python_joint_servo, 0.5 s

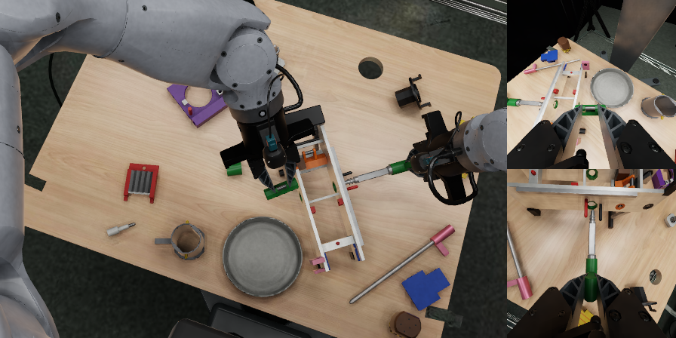R joints -10 -55 -40 -71 17 -13 33, 430 -145 85, 3 34 -94, 79 56 23, 10. L joints 2 -63 45 -82 -31 -24 -44, 312 55 137, -37 -41 -83, -64 76 -8, 22. Camera 93 23 937, 27 9 -96, 33 -95 0
right.servo_j([-0.167, -0.961, -0.695, -1.237, 0.297, -0.223, 0.569])
right.gripper.move(0.010)
left.servo_j([0.027, -1.097, 0.787, -1.425, -0.540, -0.418, -0.770])
left.gripper.move(0.022)

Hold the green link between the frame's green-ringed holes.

right.servo_j([-0.167, -0.962, -0.698, -1.237, 0.296, -0.222, 0.570])
right.gripper.move(0.000)
left.servo_j([0.003, -1.194, 0.694, -1.460, -0.499, -0.294, -0.782])
left.gripper.move(0.000)
